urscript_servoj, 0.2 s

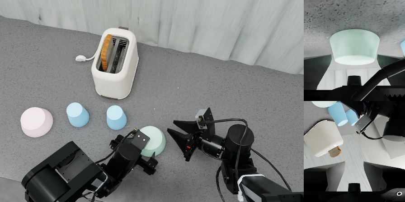R joints 8 94 30 49 -57 13, 332 -60 232, 39 91 -16, -78 42 46, 40. L joints -38 114 29 45 -6 -4, 314 30 52, 64 -38 -67, 51 86 0, 83. Camera 64 -4 991, 41 2 -91, 9 -100 2
servoj([0.1351, 1.6452, 0.5174, 0.8639, -1.0026, 0.2245]) # right
rq_move(134) # right
servoj([-0.6608, 1.9908, 0.5071, 0.7776, -0.1086, -0.0699]) # left
rq_move(1) # left

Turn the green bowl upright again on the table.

rq_move(133) # right
servoj([-0.6542, 2.0374, 0.5254, 0.8127, -0.1047, -0.0630]) # left
rq_move(0) # left
